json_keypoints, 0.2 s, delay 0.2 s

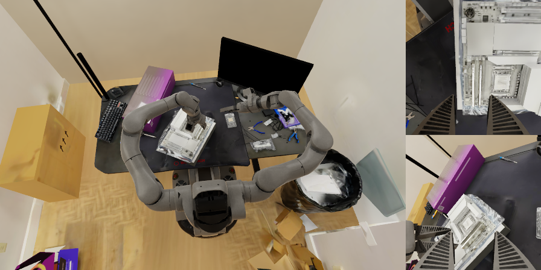R 562 -166 321, 33 66 -67, 29 -75 -60, 69. L 526 5 224, 20 -12 -97, 52 86 0, 58. Camera -196 29 1476, 46 -3 -89, -9 -100 -2
{"right": {"points": [522.8, -245.8, 401.8, 549.6, -133.2, 347.3, 575.0, -199.7, 294.5]}, "left": {"points": [502.0, 19.5, 340.4, 546.0, 37.9, 223.6, 506.0, -28.6, 223.9]}}

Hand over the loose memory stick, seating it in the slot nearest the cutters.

{"right": {"points": [522.5, -245.4, 401.7, 549.2, -132.5, 347.4, 574.9, -199.8, 294.1]}, "left": {"points": [502.0, 20.8, 346.1, 547.8, 40.3, 229.8, 506.5, -28.5, 229.7]}}
